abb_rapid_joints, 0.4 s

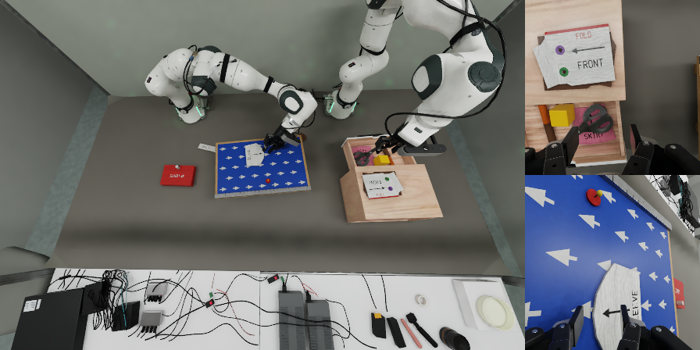R joints 64 57 13 -57 -48 77 64, 374 22 166, 43 -63 -65, 7 -69 72, 43. L joints 26 -12 -25 -115 -5 103 2, 503 504 397, 0 0 -100, 0 -100 0, 59. Camera 833 38 1054, -33 -4 -94, 0 100 -4
T_ROB_R: MoveAbsJ [63.6,56.7,12.9,-56.7,-47.8,76.8,64.3], vmax, fine, tool0;
T_ROB_R: g_MoveTo 43.4;
T_ROB_L: MoveAbsJ [25.9,-12.3,-25.4,-114.5,-5.3,103.4,2.1], vmax, fine, tool0;
T_ROB_L: g_MoveTo 59.2;

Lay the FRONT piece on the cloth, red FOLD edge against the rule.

T_ROB_R: MoveAbsJ [63.5,52.1,13.5,-56.1,-47.7,75.6,62.2], vmax, fine, tool0;
T_ROB_R: g_MoveTo 43.5;
T_ROB_L: MoveAbsJ [26.9,-11.0,-20.0,-117.5,-10.1,108.6,24.6], vmax, fine, tool0;
T_ROB_L: g_MoveTo 58.5;
